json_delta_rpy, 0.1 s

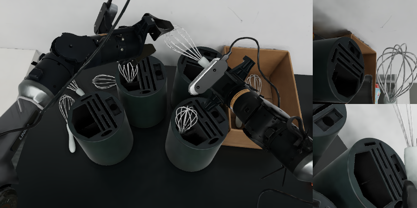R 455 -46 304, 81 33 -49, 58 -56 59, 9. L 485 94 369, 65 -65 -39, 7 -47 88, 75. Camera 86 44 800, 47 6 -88, 13 -99 0

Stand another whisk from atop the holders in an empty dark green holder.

{"right": {"position": {"x": 0.4, "y": -0.3, "z": 0.3}, "grip": 0.03}, "left": {"position": {"x": 7.6, "y": -7.7, "z": -5.3}, "rotation": {"roll": -0.2, "pitch": 0.2, "yaw": -0.2}}}
